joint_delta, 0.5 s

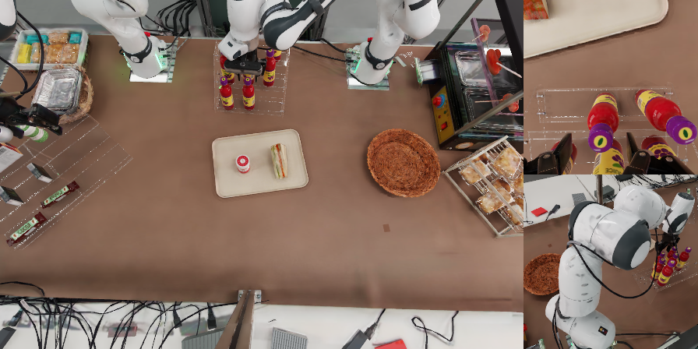R joints -56 13 -14 -114 3 126 -69, 205 -557 199, -1 0 -100, -6 -100 0, 62. Camera 878 -488 1042, -32 0 -95, -4 100 1

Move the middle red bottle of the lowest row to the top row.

R499514502491506523496496
